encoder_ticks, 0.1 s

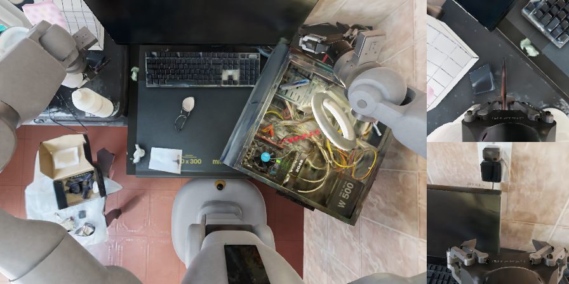R joints -121 -45 67 106 128 -3 29, 657 -221 312, 80 12 -59, 16 -99 1, 102. L joints 133 56 -39 -67 -87 29 32, 576 470 112, 13 13 -98, -71 -68 -19, 8. Camera 295 74 971, 5 -2 -100, 2 -100 2
673,1533,2813,3251,3502,2014,2381,102,3558,2680,1610,1286,1058,2377,2412,8

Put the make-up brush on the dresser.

673,1533,2813,3251,3502,2014,2381,102,3576,2700,1644,1299,1008,2355,2392,0
